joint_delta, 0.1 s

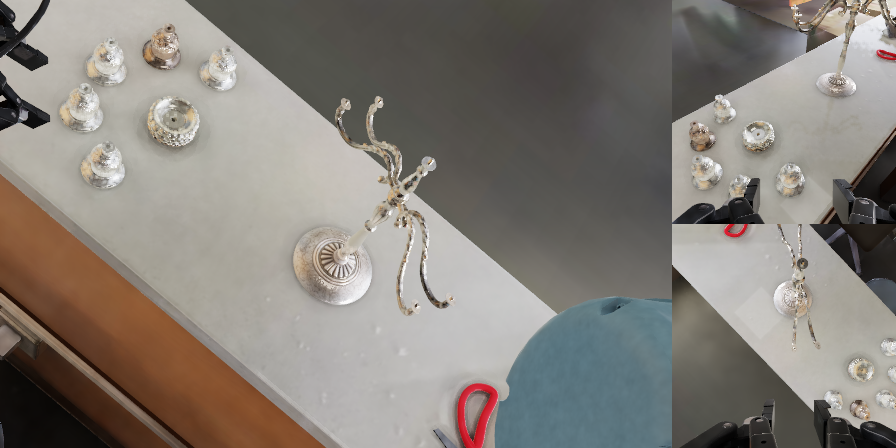R joints 97 -71 60 -79 -90 -13, 600 -214 371, 0 0 -100, -34 94 0, 36. L joints 53 -83 133 -180 -112 -155, 447 122 161, 24 -67 -71, -94 -34 0, 63. Camera 0 -1 847, 50 -25 -83, 15 -92 36

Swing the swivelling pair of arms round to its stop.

done
